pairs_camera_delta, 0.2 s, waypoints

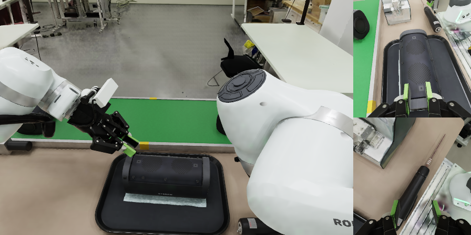R 237 193 510, 44 68 58, 54 31 -78, 60. L -117 77 603, 76 59 28, -15 57 -80, 30. Camera 576, 1 -79 -62

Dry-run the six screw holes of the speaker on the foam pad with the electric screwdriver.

R: position x=+7 y=+6 z=+6 rotation rx=+4.3 ry=+8.6 rz=+2.1 grip=-1 | L: position x=-8 y=+5 z=-6 rotation rx=+1.8 ry=-2.4 rz=-1.8 grip=+1
